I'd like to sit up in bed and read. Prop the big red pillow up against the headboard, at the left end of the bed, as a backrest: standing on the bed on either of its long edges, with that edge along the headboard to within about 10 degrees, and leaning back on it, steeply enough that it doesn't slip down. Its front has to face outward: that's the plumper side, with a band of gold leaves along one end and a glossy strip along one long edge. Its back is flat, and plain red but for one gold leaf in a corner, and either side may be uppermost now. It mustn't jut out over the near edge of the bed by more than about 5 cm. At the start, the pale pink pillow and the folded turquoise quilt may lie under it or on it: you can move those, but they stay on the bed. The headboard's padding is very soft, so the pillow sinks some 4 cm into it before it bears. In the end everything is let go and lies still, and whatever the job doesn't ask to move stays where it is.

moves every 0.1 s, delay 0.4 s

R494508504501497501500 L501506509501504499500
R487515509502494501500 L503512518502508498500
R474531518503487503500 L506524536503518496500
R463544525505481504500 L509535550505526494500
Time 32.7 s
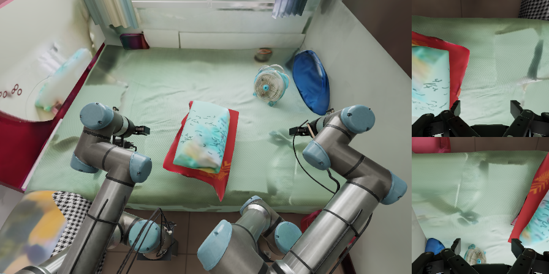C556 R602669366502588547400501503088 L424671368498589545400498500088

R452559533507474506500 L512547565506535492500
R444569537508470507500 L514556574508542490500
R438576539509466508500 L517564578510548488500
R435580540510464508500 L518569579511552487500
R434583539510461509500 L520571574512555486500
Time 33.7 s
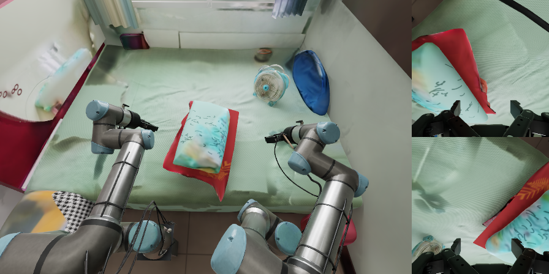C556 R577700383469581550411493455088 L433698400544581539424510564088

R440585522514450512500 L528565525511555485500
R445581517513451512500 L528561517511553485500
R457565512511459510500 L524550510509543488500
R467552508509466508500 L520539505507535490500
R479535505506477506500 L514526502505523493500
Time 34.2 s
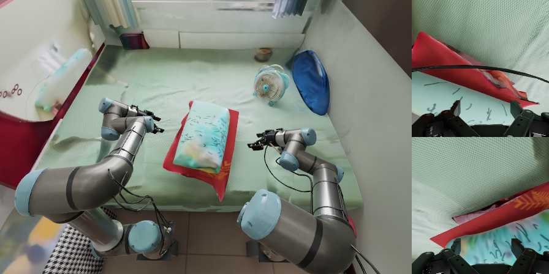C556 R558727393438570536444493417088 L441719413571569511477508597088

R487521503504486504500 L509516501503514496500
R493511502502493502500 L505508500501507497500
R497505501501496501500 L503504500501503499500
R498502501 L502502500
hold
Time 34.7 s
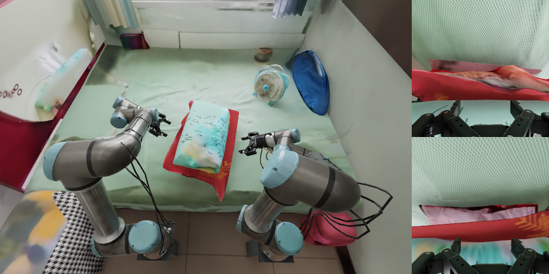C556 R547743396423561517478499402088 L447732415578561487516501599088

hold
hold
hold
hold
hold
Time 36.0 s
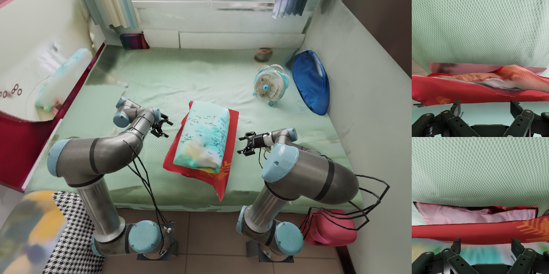C556 R544745398423562515481500402088 L450734415576563486519500598088

R467512512499501492500 L521508499502499509500
R472509509499501495500 L519505499501500506500
R476506507500500497500 L518503498501500504500
R479504505 L516502498
R482503504 L515501498
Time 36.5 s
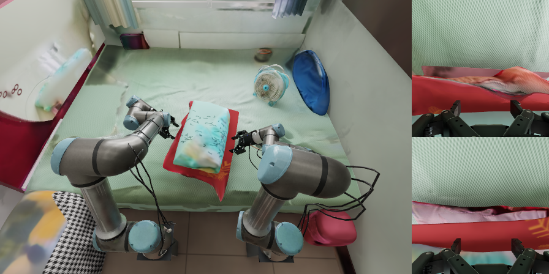C556 R533750402431571514480500402088 L458739415565575488518500598088

R487502503 L511500499
R492502502 L507500499
R495501501 L504499500
R497501501 L502499500
hold
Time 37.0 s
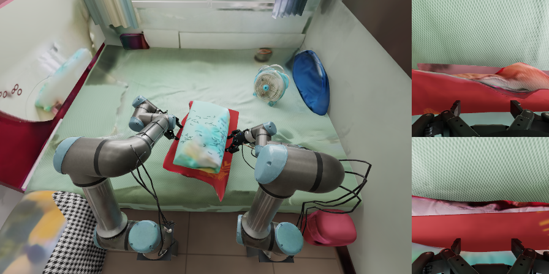C556 R527751404433573514479500402088 L463740414563577488518500598088

hold
hold
hold
hold
hold
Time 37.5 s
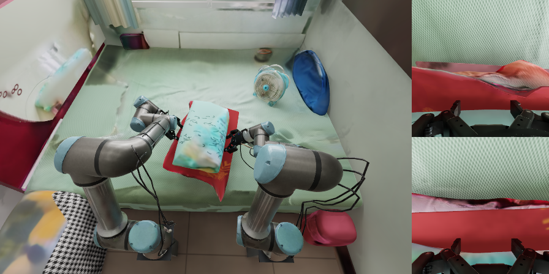C556 R525752404433573514480500402088 L464740414563577488518500598088

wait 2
L502501499
L505502499
L507502499
L508503498
L509503498
L508503498
L507502499
L505501499
L503500499
L502500500
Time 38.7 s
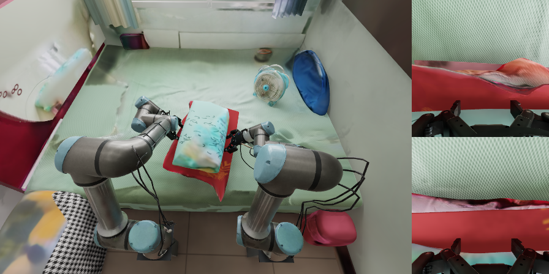C556 R526752404433573514480500402088 L466741414563577489518500598088

hold
hold
hold
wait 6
R501495500 L500495500
R502490500 L501490500
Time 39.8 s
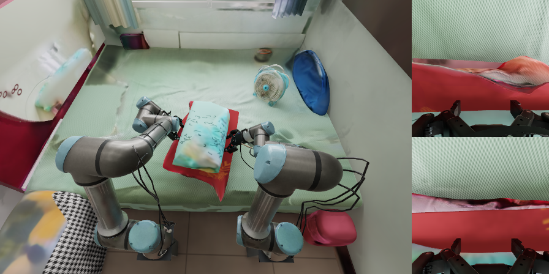C556 R525752404433573514480500402088 L467741414563577489518500598088

R503484500 L502485500
R503480500 L503480500
R503479500 L503479500
R503479500 L502479500
R503484501 L502483500
R502489501 L501488500
R502494501 L501493500
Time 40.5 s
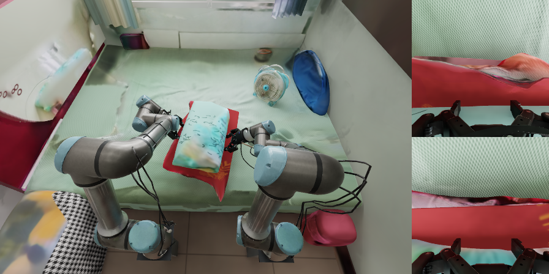C556 R526748404433573514480500402088 L468737414563577488518500598088

R501497501 L500495500
R501498501 L500497500
hold
hold
hold
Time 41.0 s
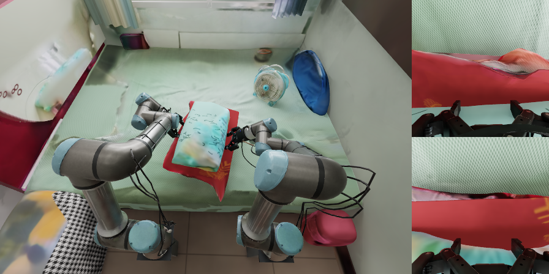C556 R526745404433573514480500402088 L468734414563577488518500598088

hold
hold
hold
hold
hold
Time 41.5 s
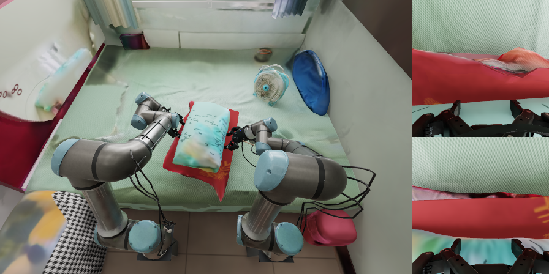C556 R526744404433573514480500402088 L468733414563577489518500598088

hold
hold
hold
hold
hold
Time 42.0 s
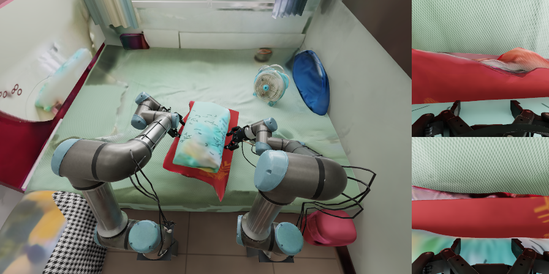C556 R526744404433573514480500402088 L468733414563577489518500598088

hold
hold
hold
hold
hold
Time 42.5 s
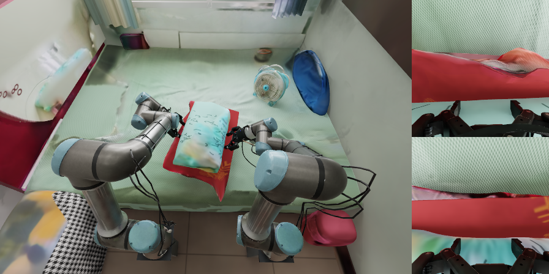C556 R527744404433573514480500402088 L468733414563577489518500598088

R500506500 L500506500
R500511500 L500511500
R500517500 L500518500
R500521499 L500522501
R498520500 L503521500500500499500
R496519500 L505519500
R493513501500500502500 L508515499500500498500
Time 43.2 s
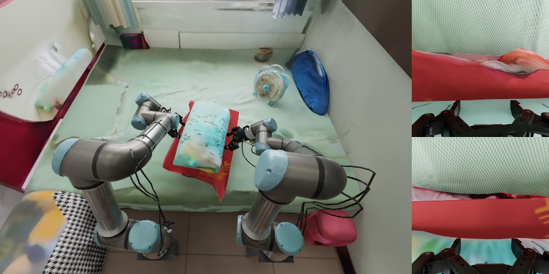C556 R527746404433573514480500402088 L468735413563577488518500598088

R490509501 L510511498500500497500
R489504502500500504500 L512508498499500496500
R488501502500500504500 L514506498499500496500
R487499502501500504500 L514504498499500496500
R488499502501500504500 L513503498500500497500
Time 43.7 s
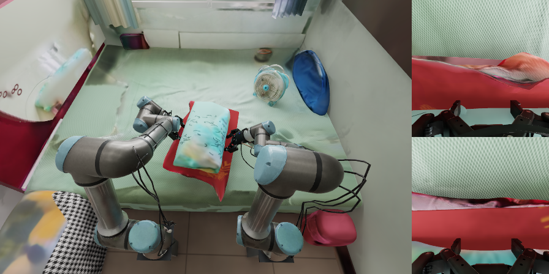C556 R526751404433573514480500402088 L469740413564576489518500598088

R490498501 L510502498
R492498500 L508501499
R494498500 L506500499
R495499499 L505499500
R496499499 L505499500
